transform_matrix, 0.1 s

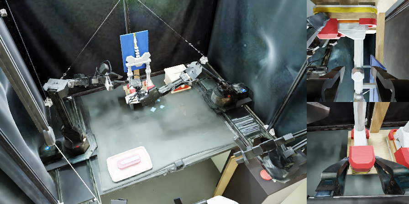R 176 65 120, 86 -3 -52, -4 -100 -1, 50. L 240 118 207, -2 -98 -22, 100 -2 0, 44. Camera -826 349 1153, 63 -26 -73, -38 -92 0
right matrix: 0.515 -0.039 0.856 0.176 -0.024 -0.999 -0.030 0.065 0.857 -0.005 -0.516 0.120; gripper: 0.050
left matrix: 0.002 1.000 -0.023 0.240 0.217 -0.023 -0.976 0.118 -0.976 -0.003 -0.217 0.207; gripper: 0.044

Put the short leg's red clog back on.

right matrix: 0.515 -0.036 0.856 0.175 -0.021 -0.999 -0.029 0.066 0.857 -0.003 -0.516 0.116; gripper: 0.033
left matrix: 0.002 1.000 -0.023 0.240 0.217 -0.023 -0.976 0.138 -0.976 -0.003 -0.217 0.214
